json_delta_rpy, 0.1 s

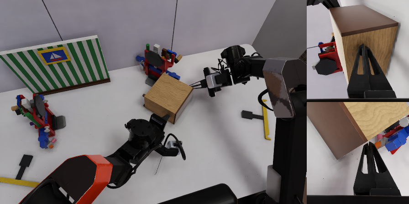R 444 -219 61, 23 87 -42, 86 2 51, 0. L 347 -99 60, 61 -71 -34, -21 27 -94, 0. Camera 58 25 663, 51 -13 -85, -26 -97 0

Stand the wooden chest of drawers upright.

{"right": {"position": {"x": -1.2, "y": 1.4, "z": 0.1}}, "left": {"position": {"x": 0.7, "y": -1.3, "z": 0.1}}}
